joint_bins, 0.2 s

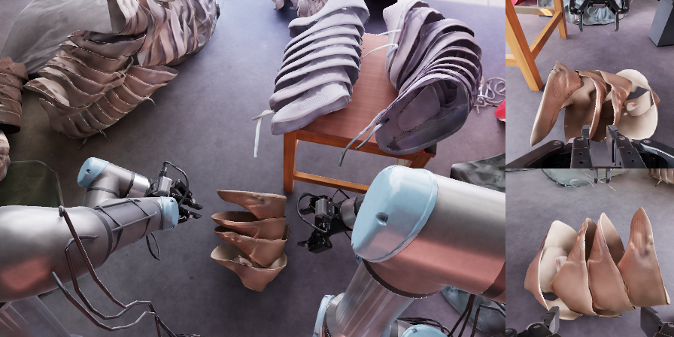R joints 66 -78 153 -152 -50 70, 344 -89 177, 10 66 -74, 99 -16 0, 88. L joints 87 -70 132 -148 -133 -82, 408 198 211, -10 -68 -73, -99 16 0, 22. Camera 5 -4 1206, 47 3 -88, -6 -100 -7

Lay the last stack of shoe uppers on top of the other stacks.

129 175 124 86 128 128 254 127 158 128 96 128 126 63
